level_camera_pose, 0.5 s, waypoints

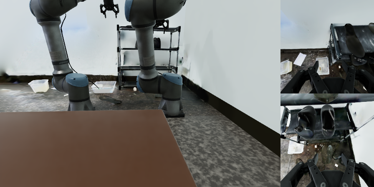R 146 -108 1303, 0 91 42, 100 0 -1, 83. L -243 -240 1397, 0 79 61, 100 0 -1, 84. Camera 392, 0 29 96, 100 0 0
R537473576500591542600500499083 L439440599500579561600500499084

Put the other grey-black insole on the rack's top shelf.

R538513567504591541600500491083 L417440570497582558600500505083
